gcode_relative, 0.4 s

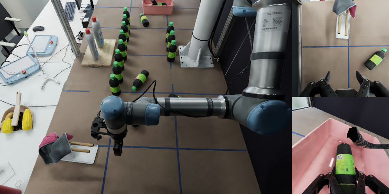R 298 -762 33, -65 12 -75, -18 93 31, 66. L 505 852 214, 2 2 -100, -2 -100 -2, 88. Camera 381 1143 993, 2 -58 -81, -100 -2 0

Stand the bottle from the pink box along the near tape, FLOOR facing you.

T1 G91 G1 X-2.8 Y1.2 Z15.2 A2.1 B-1.8 C4.7 S25.8
